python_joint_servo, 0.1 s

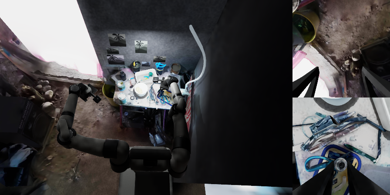R joints -70 0 -59 -17 7 9 -70, 603 -102 98, 1 29 -96, 99 -14 -3, 22. L joints -66 76 -55 -86 -20 -34 -74, 439 441 229, 11 18 -98, -82 57 1, 70. Camera -102 31 1292, 46 -1 -89, 3 -100 2
right.servo_j([-1.219, 0.000, -1.029, -0.300, 0.117, 0.152, -1.230])
right.gripper.move(0.022)
left.servo_j([-1.158, 1.333, -0.955, -1.493, -0.346, -0.592, -1.290])
left.gripper.move(0.070)

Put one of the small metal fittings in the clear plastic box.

right.servo_j([-1.159, 0.066, -0.803, -0.417, -0.152, 0.210, -1.220])
right.gripper.move(0.008)
